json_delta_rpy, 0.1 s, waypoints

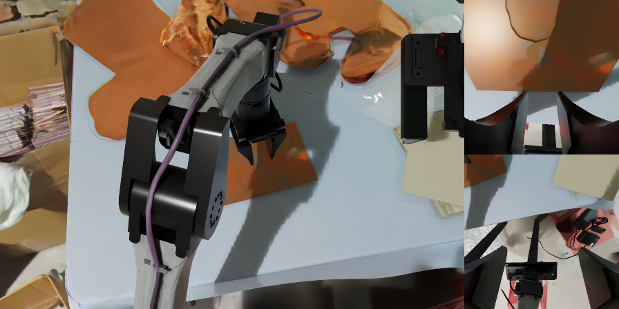R 272 -197 315, 46 -1 -89, -2 -100 0, 87. L 400 16 56, 4 1 -100, 32 -95 1, 33. Camera 2 6 721, 51 8 -86, 4 -100 -7

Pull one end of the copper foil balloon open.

{"left": {"position": {"x": -8.7, "y": -2.8, "z": -8.4}, "rotation": {"roll": -0.2, "pitch": 2.7, "yaw": 0.5}, "grip": 0.37}}
